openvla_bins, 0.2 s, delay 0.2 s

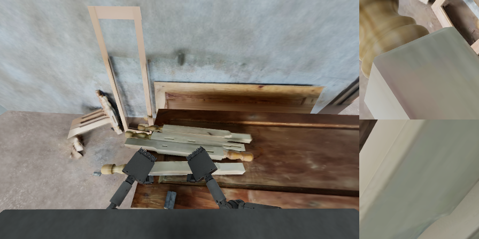R 130 313 784, 40 53 75, -29 85 -44, 52, tips -105 -35 153, -140 -108 148, -109 -120 148, -52 -80 42, -35 -101 42. L -224 316 779, -38 52 76, -23 -85 47, 54, tips -109 43 150, -136 119 144, -104 127 144, -47 84 40, -29 104 41. Base. Camera 846, 0 -69 -72

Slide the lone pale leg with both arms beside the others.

135 126 133 128 134 134 68 128 128 128 128 128 128 128 128 128 128 128 128 128 128 128 136 118 141 127 134 134 67 128 128 128 128 128 128 128 128 128 128 128 128 128 128 128 128 128 128
